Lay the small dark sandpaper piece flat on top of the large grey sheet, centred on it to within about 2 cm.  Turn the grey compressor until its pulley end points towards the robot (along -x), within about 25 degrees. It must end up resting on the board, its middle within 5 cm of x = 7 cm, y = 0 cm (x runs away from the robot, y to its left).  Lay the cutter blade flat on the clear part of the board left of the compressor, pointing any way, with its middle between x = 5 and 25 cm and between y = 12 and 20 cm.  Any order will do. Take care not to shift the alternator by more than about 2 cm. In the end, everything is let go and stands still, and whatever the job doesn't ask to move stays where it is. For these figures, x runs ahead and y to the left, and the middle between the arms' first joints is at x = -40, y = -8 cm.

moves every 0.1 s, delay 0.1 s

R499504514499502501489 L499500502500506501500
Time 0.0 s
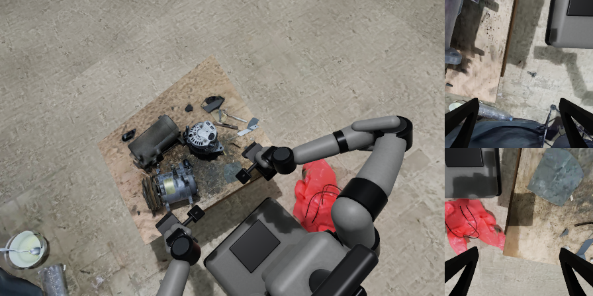C572 R532760322501600501432499573089e608672320 L459757261494600502570505429089e461671183

R498508528498504502488 L497501502499512501500
R501509532499505502494 L496501501499512501500
R504512528498505501488 L495500501499512502493
R501512529497505502488 L496500501499514502493e504487501
R500510530498505502494e497502502 L495500499499511502500e504486502
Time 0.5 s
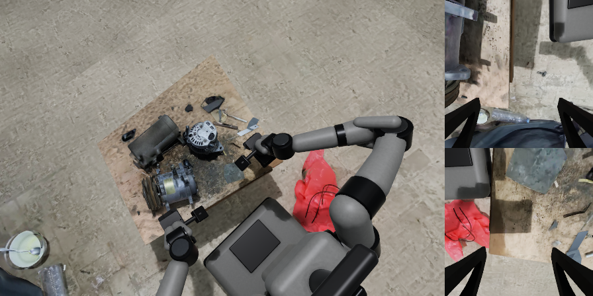C572 R531764339496600499438499578064e608673320 L459759262494600502550505414082e462669183

R500510527497504502488e495503503 L492497504500511503500
R497510529497504503488 L495497509501515503500
R497507528499504502494 L496500504500513502500
R499510526498504502489 L496501500499512502492
R498513526496504502488 L496501500498513502492
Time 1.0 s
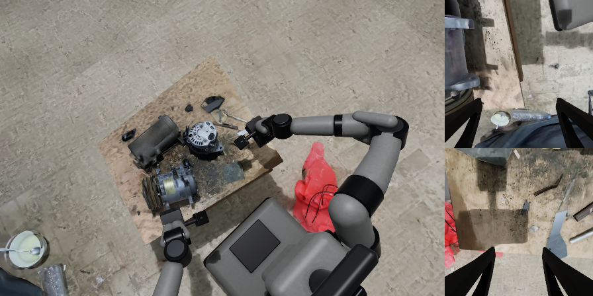C572 R530768352492600497442497582046e606676322 L458758266491599507530509405079e462666184

R501512526496505501494 L496501500498512502500
R499513524497504502494 L495501501499514502500
R497516524496504503494 L495500503499517502500
R499518523497505502500 L494500504499518503493e501495504
R500518518497504502500 L493499506499519504493e500495506
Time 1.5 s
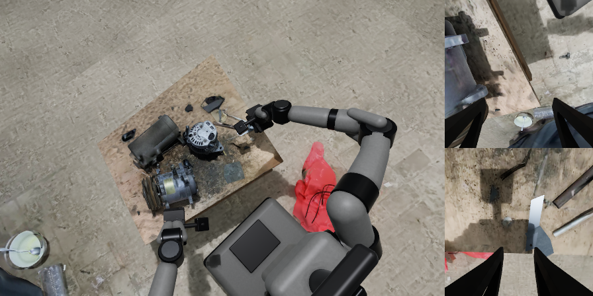C572 R531775369487599495450498587033e602683324 L456759268490599507499507400069e462666184

R497518515497502502500 L494499507500520503492
R498519516497503502500 L495500508501520502500
R499512509498502501500 L494500507501519503494
R500506500 L494499509501519503500
R499501498 L495499508500519503494
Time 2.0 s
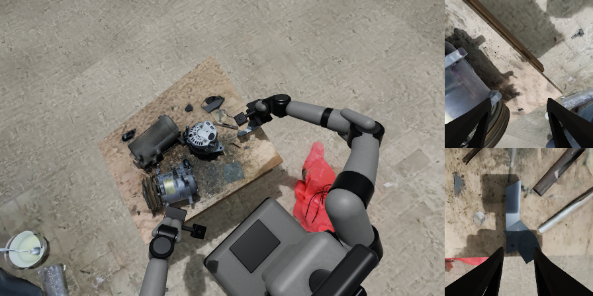C572 R530780374484598493453499588033e599689325 L455760271490599511464506407059e461666188

R498500498 L495499509501519503500
R499500498 L496499509501519502494
L495499508501519502500
L495499508501520503494
L495500507500520503500
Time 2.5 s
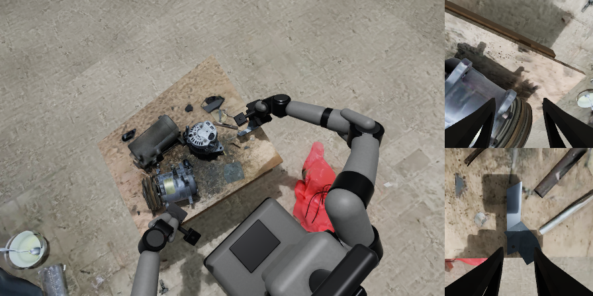C572 R530780374484598492453499588033e599689325 L453760275490598515433505426050e460667192

L496500508500519502495
L496500508500519502500
L498500505500511501500
L498500504500509501495
L497501503500512501495
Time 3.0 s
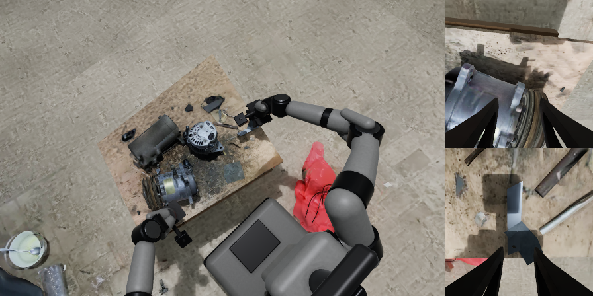C572 R530780374484598492453499588033e599689325 L451760278491598517417502444044e458669196

L496500505501512501500
L499501504500512501500
L499502503499513501500
L498502503500513501500
L499502501500507500500
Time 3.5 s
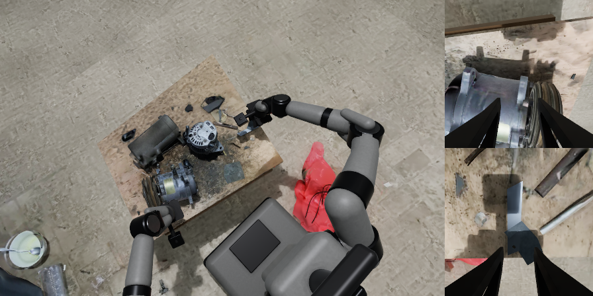C572 R530780374484598492453499588033e599689325 L450759281492598520406500465041e458670199

L500502498
L500502498
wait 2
L496515503500501499500
L492528507500503499500
L495527505
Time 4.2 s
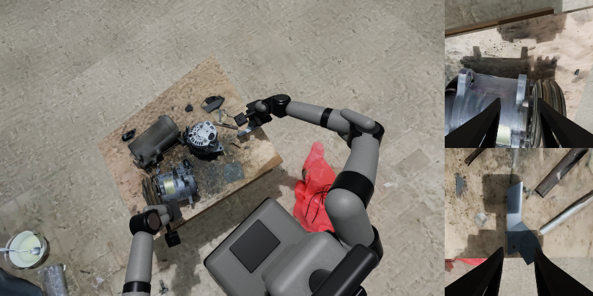C572 R530780374484598492453499588033e599689325 L447766282493598520405500468041e457674202

L501523504
L499523506
L498521505
L501517503
L500507503500500500460
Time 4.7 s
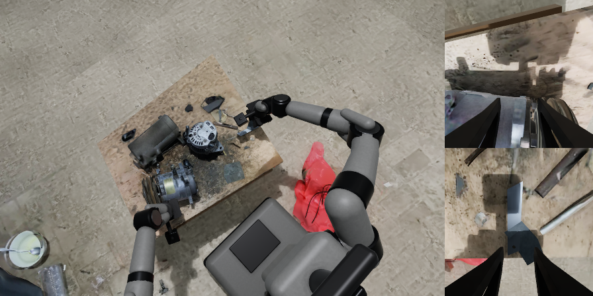C572 R530780374484598492453499588033e599689325 L447775284494598519405501469033e456681206

L499501502500500500460
L499499501501500501474
L501499502501500500486
L500499501501500500486
L500499501501500500486
L502498499501496500490
L505496498501493500490
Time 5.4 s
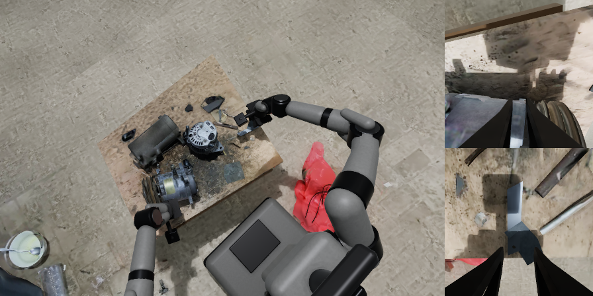C572 R530780374484598492453499588033e599689325 L447776284492598519406499466015e456682205

L509495497500488499490
L514496495500485498490
L516497496500482498490
L515496497499481499490
L515497498499482499490
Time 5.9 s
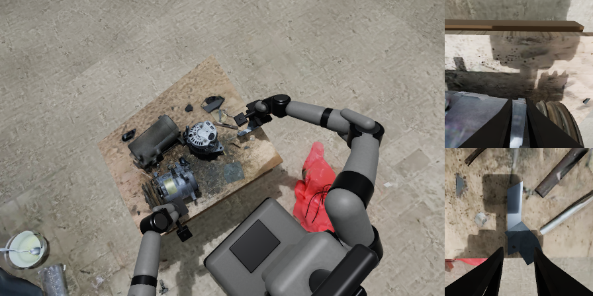C572 R530780374484598492453499588033e599689325 L453775284488598517419500442015e456681203

L514497498499482499490
L514497499499481499490
L514497501499481499490
L513497503500481499490
L513497504500482500490
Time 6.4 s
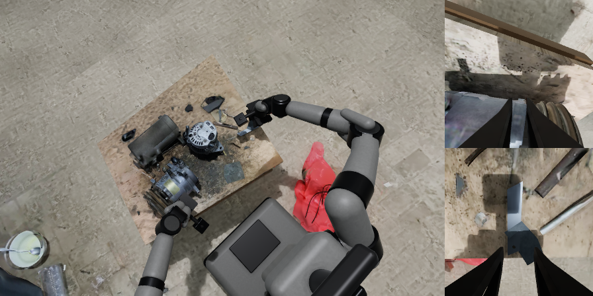C572 R530780374484598492453499588033e599689325 L460775285484598512445501416015e457683202

L514497506500482500490
L514497507499482500490
L514497508499482499490
L514497509499482499490
L515497510500482499490
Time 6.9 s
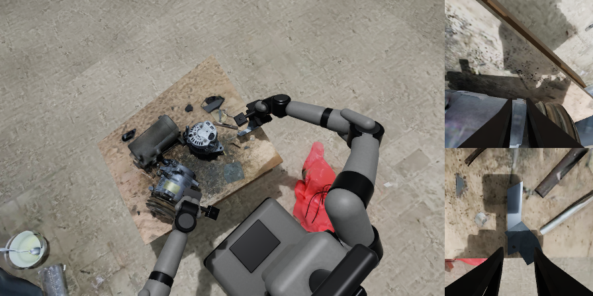C572 R530780374484598492453499588033e599689325 L465775289480598505477500403016e457687205

L514497510500481500490
L515497511500482499490
L516497512499483499490
L516497513499483499490
L516497515500483499490
